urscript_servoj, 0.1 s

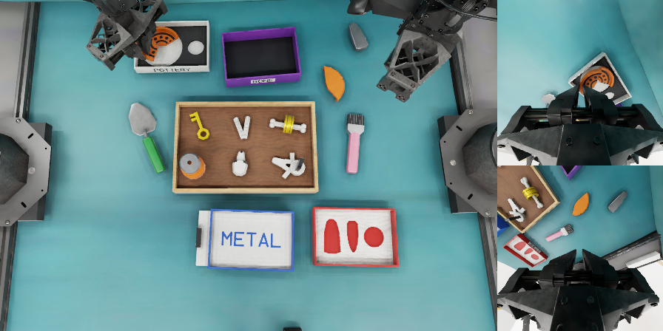R joints -30 -16 37 0 69 5, 124 -248 152, 0 0 -100, 82 -57 0, 12. L joints 41 11 27 0 52 -100, 230 200 48, 0 1 -100, 77 -63 0, 4. Camera -128 -3 673, 20 0 -98, -2 -100 0
servoj([-0.5310, -0.2866, 0.6472, -0.0011, 1.2063, 0.0945]) # right
rq_move(206) # right
servoj([0.7084, 0.1981, 0.4657, 0.0047, 0.9136, -1.7438]) # left
rq_move(238) # left

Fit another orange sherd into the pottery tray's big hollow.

rq_move(211) # right
servoj([0.7097, 0.2018, 0.4826, 0.0073, 0.8905, -1.7339]) # left
rq_move(255) # left
